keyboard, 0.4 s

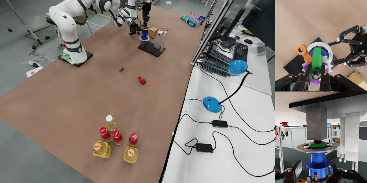R 80 629 1174, 54 0 -84, 84 0 54, 64. L 102 516 1125, 1 100 1, -29 0 96, 22. Camera 767, 5 83 56, 100 -6 0

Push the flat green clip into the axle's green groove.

L> f2 x22
